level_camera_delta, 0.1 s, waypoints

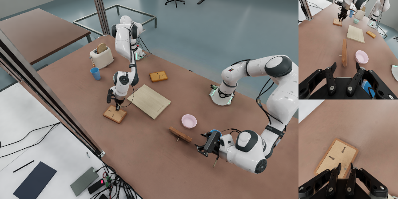R -280 1013 676, -31 95 -1, -3 0 100, 38. L 311 885 345, -44 67 60, 57 -31 76, 75. Camera 1056, -1 80 60, 100 1 0

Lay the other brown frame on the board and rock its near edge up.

R500499500500499500462 L500500499500500501499
